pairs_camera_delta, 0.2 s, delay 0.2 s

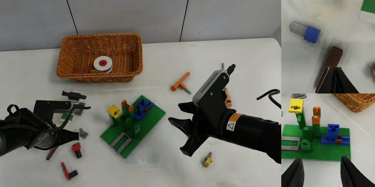R 90 49 522, -64 -12 76, 58 -72 38, 37. L -255 136 652, -14 31 94, 99 -1 15, 0. Camera 684, 0 -52 -85

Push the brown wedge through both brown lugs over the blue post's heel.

R: position x=+0 y=+0 z=+0 grip=-1 | L: position x=-2 y=+2 z=+10 rotation rx=+0.4 ry=-0.2 rz=-0.5
